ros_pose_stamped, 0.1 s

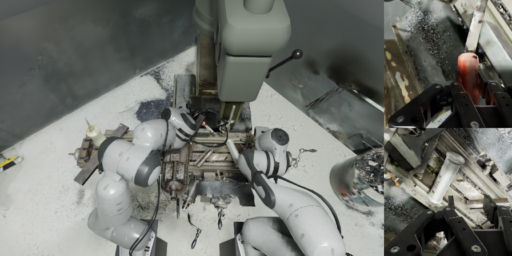R 368 -255 262, 23 9 -97, -68 73 -9, 43. L 615 -9 172, 40 -49 -78, -63 47 -62, 26. Camera -86 24 1263, 51 1 -86, 3 -100 1
right_pose: {position: {x: 0.3682, y: -0.2551, z: 0.2616}, orientation: {x: -0.367, y: 0.922, z: 0.000, w: 0.126}}
right_gripper: {position: 0.0430}
left_pose: {position: {x: 0.6149, y: -0.0085, z: 0.1716}, orientation: {x: -0.403, y: 0.852, z: -0.324, w: 0.082}}
left_gripper: {position: 0.0263}

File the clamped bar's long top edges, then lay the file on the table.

right_pose: {position: {x: 0.3682, y: -0.2551, z: 0.2616}, orientation: {x: -0.367, y: 0.922, z: 0.001, w: 0.126}}
right_gripper: {position: 0.0435}
left_pose: {position: {x: 0.6152, y: -0.0130, z: 0.1715}, orientation: {x: -0.403, y: 0.853, z: -0.323, w: 0.083}}
left_gripper: {position: 0.0002}
